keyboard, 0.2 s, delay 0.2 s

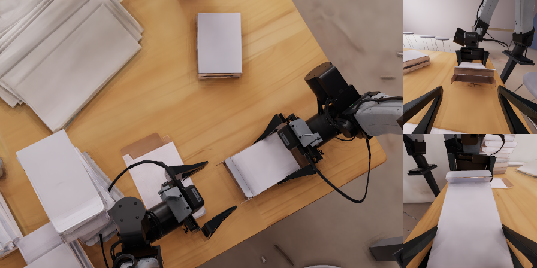R 137 1245 205, -81 32 -50, -52 1 85, 86. L 26 1210 149, 85 13 52, 53 -8 -84, 97. Camera 1264, 0 98 20, 100 0 0

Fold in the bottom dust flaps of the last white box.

R> x2 L> d7 f9 s4 k2 e1 j1
